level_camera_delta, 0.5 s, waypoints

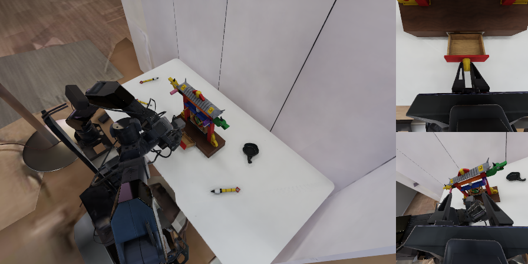R -95 564 431, 52 24 82, 64 52 -57, 69. L -102 838 520, 36 88 32, 65 1 -76, 16. Camera 900, 0 82 57, 100 0 0

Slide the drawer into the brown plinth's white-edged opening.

R500500500500500500501 L499505498505499492484
